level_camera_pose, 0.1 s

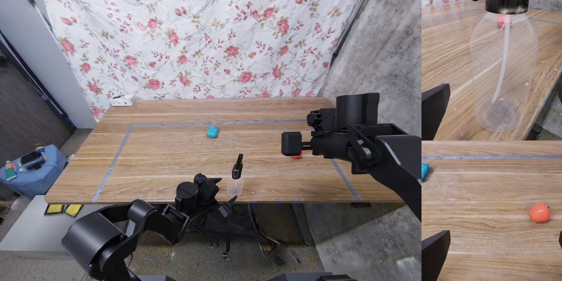R 270 369 347, -2 66 75, 100 1 2, 86. L 47 572 300, 79 24 56, 59 -1 -81, 86. Camera 644, -1 72 69, 100 2 0
R568592337498566575600501502086 L512643325579524556559499419086

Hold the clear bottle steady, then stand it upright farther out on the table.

R566593337496568573600501504086 L514645327579524556558499419086
